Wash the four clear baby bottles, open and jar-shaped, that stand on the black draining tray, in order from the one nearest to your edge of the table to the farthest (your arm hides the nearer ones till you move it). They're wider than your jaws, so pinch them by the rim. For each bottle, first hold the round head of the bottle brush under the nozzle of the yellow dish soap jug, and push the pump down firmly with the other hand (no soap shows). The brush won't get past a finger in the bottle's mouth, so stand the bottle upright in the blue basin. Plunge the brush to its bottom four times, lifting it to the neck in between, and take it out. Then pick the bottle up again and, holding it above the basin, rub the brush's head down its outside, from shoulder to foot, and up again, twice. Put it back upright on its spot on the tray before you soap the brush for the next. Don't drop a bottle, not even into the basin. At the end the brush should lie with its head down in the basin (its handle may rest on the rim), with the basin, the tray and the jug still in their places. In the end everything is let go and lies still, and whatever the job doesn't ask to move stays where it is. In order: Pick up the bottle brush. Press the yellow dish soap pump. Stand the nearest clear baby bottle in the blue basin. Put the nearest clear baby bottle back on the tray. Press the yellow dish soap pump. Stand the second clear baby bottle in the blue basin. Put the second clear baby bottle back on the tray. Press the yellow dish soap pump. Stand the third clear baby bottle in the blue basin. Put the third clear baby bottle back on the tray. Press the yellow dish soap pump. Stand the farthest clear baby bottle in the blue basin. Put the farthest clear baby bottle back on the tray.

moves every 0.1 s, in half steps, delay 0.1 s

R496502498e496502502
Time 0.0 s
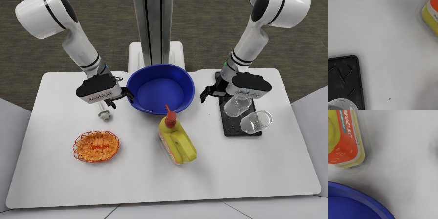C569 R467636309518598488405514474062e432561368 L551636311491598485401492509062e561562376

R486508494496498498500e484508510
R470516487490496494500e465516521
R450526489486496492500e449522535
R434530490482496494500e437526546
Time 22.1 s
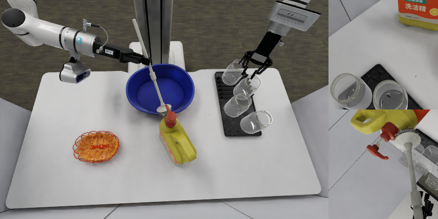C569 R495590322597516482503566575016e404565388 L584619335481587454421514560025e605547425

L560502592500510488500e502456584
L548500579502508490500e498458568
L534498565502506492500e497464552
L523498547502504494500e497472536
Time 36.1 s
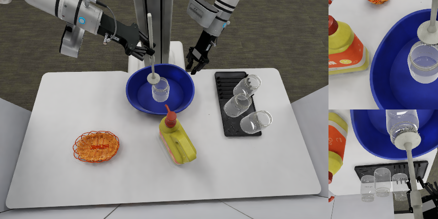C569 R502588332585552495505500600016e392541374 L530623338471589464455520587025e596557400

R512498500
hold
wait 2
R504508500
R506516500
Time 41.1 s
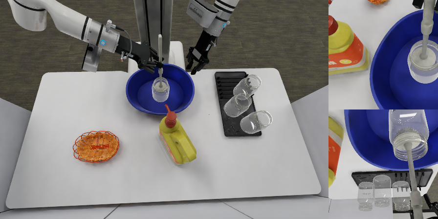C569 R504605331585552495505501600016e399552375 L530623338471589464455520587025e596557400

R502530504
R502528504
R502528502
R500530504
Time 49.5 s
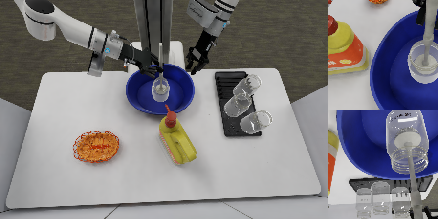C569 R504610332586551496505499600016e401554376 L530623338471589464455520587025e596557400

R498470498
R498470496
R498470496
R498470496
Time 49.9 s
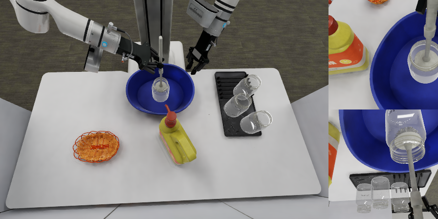C569 R504604332586551496505499600016e398551375 L530623338471589464455520587025e596557400

R498470496
R498470496
R498470498
R498470498
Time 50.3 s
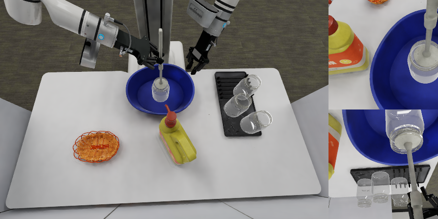C569 R504598332586552496505499600016e396548374 L530623338471589464455520587025e596557400

R498468496
R500468496
R500470498
R500470498
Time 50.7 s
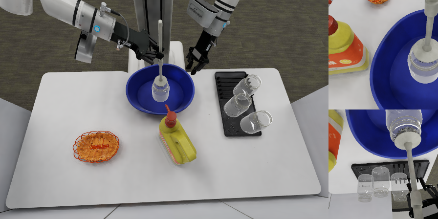C569 R504592332586552496505499600016e395544372 L530623338471589464455520587025e596557400

R498468498
R498468498
R500482498
R500494500
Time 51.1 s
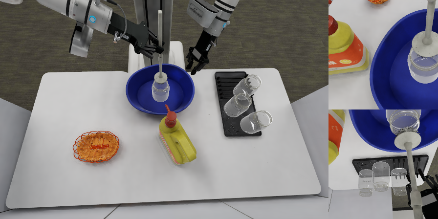C569 R504587332586551496505500600016e394542372 L530623338471589464455520587025e596557400

hold
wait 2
R494496512498496500490e492502510
R477486545490488496490e477512535
R456478583482478492490e458522569
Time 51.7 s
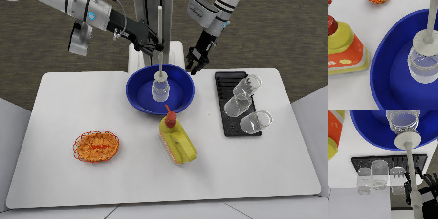C569 R503584335587550497500504600016e391542376 L530623338471589464455520587025e596557400

R439476608478474489490e452524593
R437474612476474491490e455520601
R445482599478478495490e466512589
R464492565486486498490e480504560
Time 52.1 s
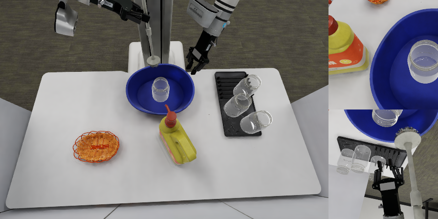C569 R491579357589545506482524595016e384546390 L530623338471589464455520587025e596557400

R483498528e491502528
R494500506
hold
hold
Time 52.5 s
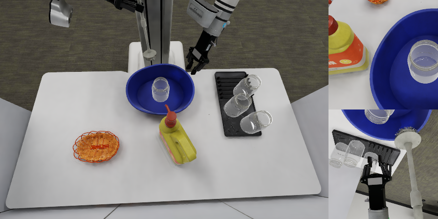C569 R489578360589545507480525595016e382546396 L530623338471589464455520587025e593558398

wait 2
L478504481e483510480
L425516448498498502500e438526434
L372520435498500502500e398530405
L377512453498506500500e404520419
L432500482e451508461
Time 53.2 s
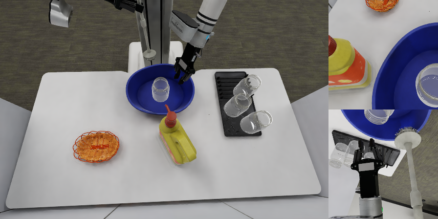C569 R489578360589545507480525595016e382546396 L512627328471589464455521587025e584561388

L482500498
hold
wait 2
L492506498
L486512494
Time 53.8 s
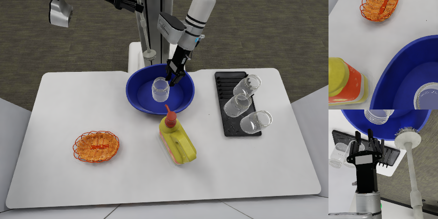C569 R489578360589545507480525595016e382546396 L510628327471589464456521587025e578562384

L480512491
L478512489
L480514491
L482516494
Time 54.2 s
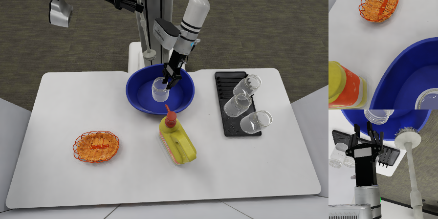C569 R489578360589545507480525595016e382546396 L507631325471589464456521587025e575563383

L488518496
L490520496
L496522498
L498524500
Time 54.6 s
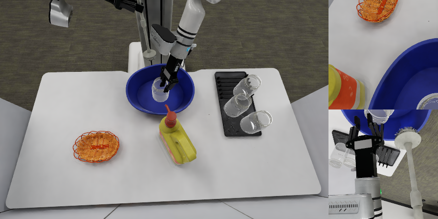C569 R489578360589545507480525595016e382546396 L505635324471589464456521587025e573564383

L500522502
L498518502e504496496
L498510500500500500474e504494494
L502502496500500500474
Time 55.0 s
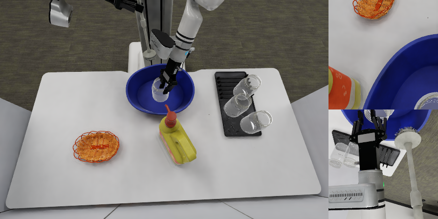C569 R489578360589545507480525595016e382546396 L504638325471589464456521587014e573564384

L504502500500500500486
L502500500500500500494
L502500500500500500494
L502500500500500500494
L502490500
L500478500
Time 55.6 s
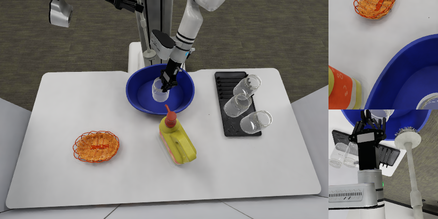C569 R489578360589545507480525595016e382546396 L505638325471589464456521587006e574564383

L498472498
L498472498
L500472498
L498470498
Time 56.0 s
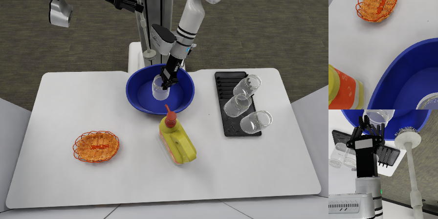C569 R489578360589545507480525595016e382546396 L505632325471589464456521587006e574562382

L498472498
L498472500
L500472498
L498472498
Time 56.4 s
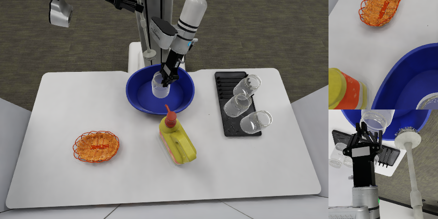C569 R489578360589545507480525595016e382546396 L505627325471589464456521587006e575561380

L498472498
L498470500
L500470498
L498472498
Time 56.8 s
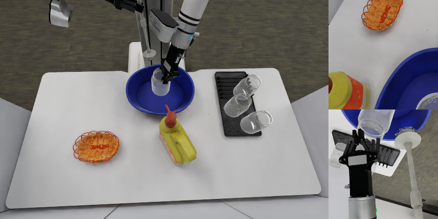C569 R489578360589545507480525595016e382546396 L505621325471589464456521587006e575559378

L498472498
L498472500
L498472498
L498472498
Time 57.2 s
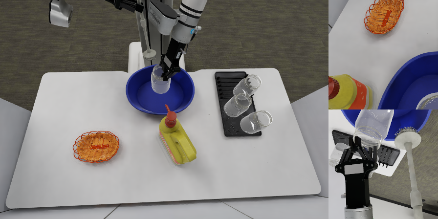C569 R489578360589545507480525595016e382546396 L505616325471589464456521587006e575557376

L498482498
L500492500
hold
hold
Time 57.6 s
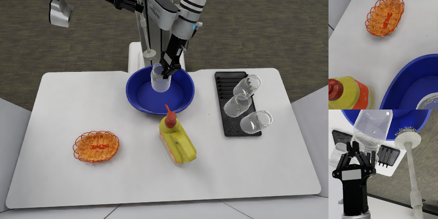C569 R489578360589545507480525595016e382546395 L505614325471589464456521587006e575556375

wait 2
R506500492
R510500484
R513502478
R513502476
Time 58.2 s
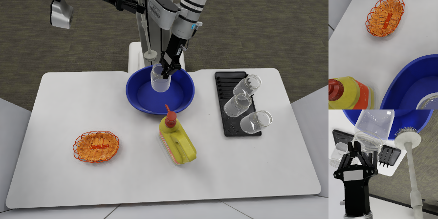C569 R491579358589545507480525595016e383547393 L505614325471589464456521587006e575556375

R515500476500500498490
R515500476
R508512488
R502524496
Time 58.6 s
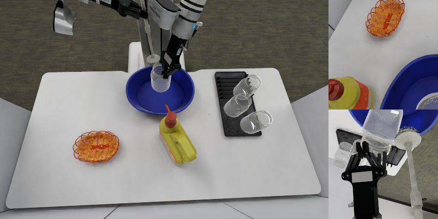C569 R493579355590544508480525595016e386548390 L505614325471589464456521587006e575556375

R500530496
R498532498
R498530498
R498530498
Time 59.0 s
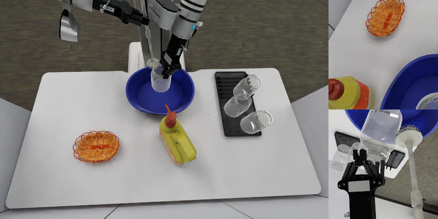C569 R493585355590544507480526594016e387551391 L505614325471589464456521587006e575556375

R500530500
R500530500
R500530498
R498530498
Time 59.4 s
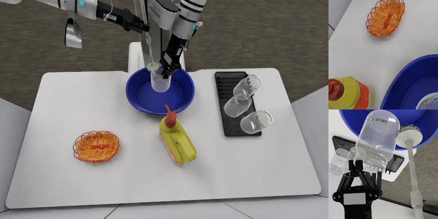C569 R493591355590544507480526594016e389554392 L505614325471589464456521587006e575556375

R498532498
R500532500
R500530500
R500530500
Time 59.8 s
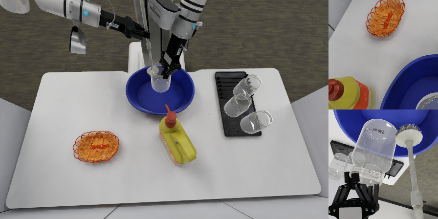C569 R493597355590544507480526594016e390556393 L505614325471589464456521587006e575556375

R500506500
R500482500
R498472498
R498472496
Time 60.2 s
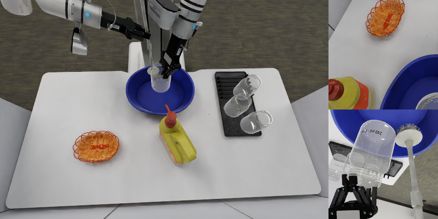C569 R493596355590544507480525595016e390556393 L505614325471589464456521587006e575556375

R498472496
R498472496
R498472498
R500472498
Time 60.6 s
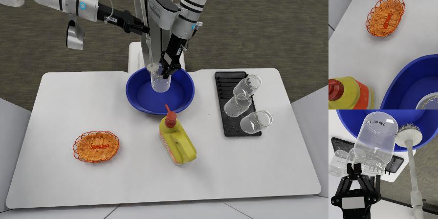C569 R493590355590544507480525595016e388553392 L505614325471589464456521587006e575556375

R500472496
R500470496
R500470496
R500472496
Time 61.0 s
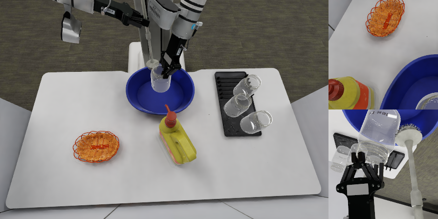C569 R493584355590544508480525595016e387550391 L505614325471589464456521587006e575556375

R498472496
R498472496
R500496496
R500520498
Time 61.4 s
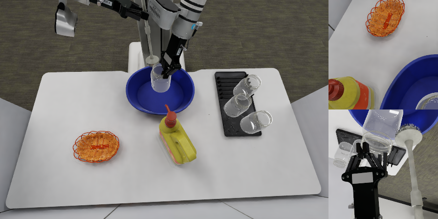C569 R493580354590544508480525595016e386549390 L505614325471589464456521587006e575556375

R498530498
R498530498
R498530500
R500530500
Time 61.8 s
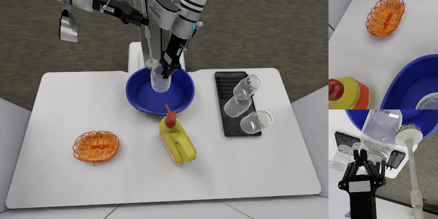C569 R493585354590544507480526594016e387551391 L505614325471589464456521587006e575556375

R500530500
R500530498
R498530498
R498532500
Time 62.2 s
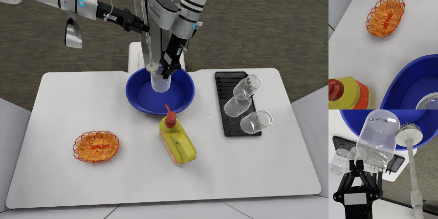C569 R493592354590544507480526594016e389554392 L505614325471589464456521587006e575556375

R500532500
R500530500
R500530500
R498530500
